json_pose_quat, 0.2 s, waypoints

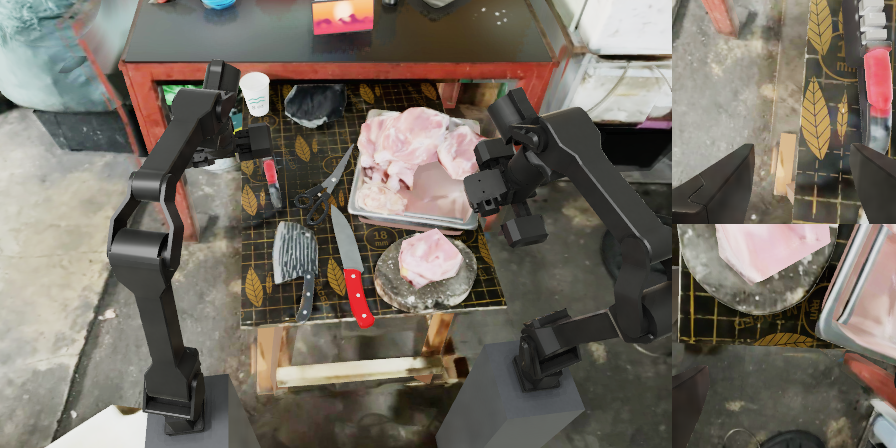R 225 -254 213, 24 6 -97, 96 11 24, 85. L 436 218 178, 44 4 -90, 8 -100 0, 43. Camera -313 87 941, 59 -7 -80, -12 -99 0
{"right": {"position": [0.225, -0.254, 0.213], "rotation": [0.070, 0.659, 0.742, 0.102], "gripper": 0.085}, "left": {"position": [0.436, 0.218, 0.178], "rotation": [0.011, -0.973, -0.039, -0.228], "gripper": 0.043}}

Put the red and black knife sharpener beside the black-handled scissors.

{"left": {"position": [0.402, 0.249, 0.208], "rotation": [0.010, -0.968, -0.030, -0.249]}}
